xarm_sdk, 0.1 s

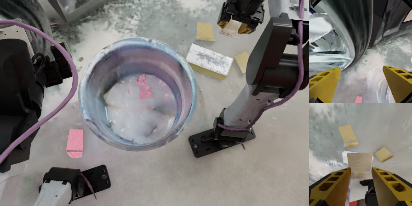R 282 -339 135, -4 14 -99, -56 -82 -10, 44. L 273 168 296, 82 -2 -57, -2 -100 1, 94. Camera -34 6 796, 25 -9 -96, -31 -95 1
right.set_servo_cartesian([281.8, -339.4, 135.2, -174.4, 6.1, -33.5])
right.set_gripper_position(400)
left.set_servo_cartesian([272.6, 167.9, 295.7, 179.1, -55.5, -0.1])
left.set_gripper_position(850)

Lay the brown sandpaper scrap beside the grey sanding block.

right.set_servo_cartesian([286.0, -359.7, 94.5, -176.6, 9.1, -38.7])
right.set_gripper_position(232)
left.set_servo_cartesian([272.6, 168.0, 295.8, 179.1, -55.5, -0.2])
